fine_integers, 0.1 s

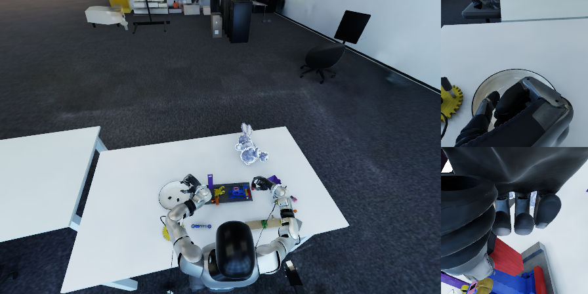R 377 -167 105, -10 88 -47, -99 -13 -3, 18, tips 7 -81 133, 6 -112 132, 13 -77 86, 27 -80 86, 39 -82 70. L 378 225 117, -10 90 -41, 99 10 -2, 42, tips 6 66 136, 2 121 134, 10 78 85, 25 81 82, 38 84 71. Camera -129 50 1011, 66 -4 -75, -4 -100 2
37705,-16712,10506,-16845,14513,9726,1835,711,-8114,13319,634,-11202,13181,1294,-7663,8636,2748,-7951,8621,3944,-8232,7013,37756,22465,11708,-14335,-15617,-8991,4169,605,6596,13637,218,12083,13447,1026,7799,8549,2459,8067,8158,3824,8399,7083

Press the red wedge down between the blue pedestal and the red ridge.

38064,-15760,7864,-14729,14200,11229,0,705,-8095,13327,634,-11202,13181,1293,-7664,8632,2751,-7951,8631,3944,-8232,7013,37758,22465,11702,-14335,-15600,-8977,4528,620,6650,13623,230,12033,13442,1024,7800,8543,2459,8067,8158,3823,8401,7077
